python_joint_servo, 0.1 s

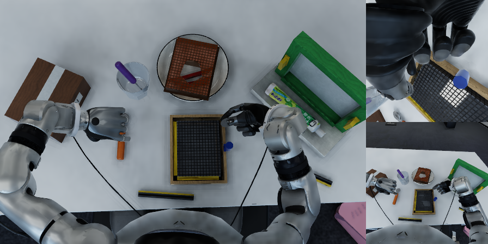R joints -28 -34 16 -4 -9 81 68, 290 -89 91, -14 97 -19, -54 9 84, 20, tips 7 -76 135, 5 -109 135, 13 -74 87, 27 -78 83, 40 -81 75. L joints -57 67 -76 21 69 -60 37, 254 161 59, 0 1 -100, 1 -100 -1, 30, tips -5 74 134, -6 117 133, 5 79 82, 19 82 79, 34 82 75. Camera 61 -6 947, 25 1 -97, 4 -100 0
right.servo_j([-0.493, -0.590, 0.287, -0.074, -0.152, 1.418, 1.181])
right.gripper.move(0.020)
right.move_thumb(0.007, -0.076, 0.135)
right.move_index(0.005, -0.109, 0.135)
right.move_middle(0.013, -0.074, 0.087)
right.move_ring(0.027, -0.078, 0.083)
right.move_little(0.040, -0.081, 0.075)
left.servo_j([-0.994, 1.161, -1.320, 0.361, 1.199, -1.046, 0.644])
left.gripper.move(0.030)
left.move_thumb(-0.005, 0.074, 0.134)
left.move_index(-0.006, 0.117, 0.133)
left.move_middle(0.005, 0.079, 0.082)
left.move_ring(0.019, 0.082, 0.079)
left.move_little(0.034, 0.082, 0.075)

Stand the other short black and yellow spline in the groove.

right.servo_j([-0.216, -0.672, 0.008, -0.275, -0.185, 1.246, 1.102])
right.gripper.move(0.025)
right.move_index(0.005, -0.110, 0.135)
left.gripper.move(0.034)
left.move_thumb(-0.004, 0.074, 0.134)
left.move_index(-0.006, 0.116, 0.133)
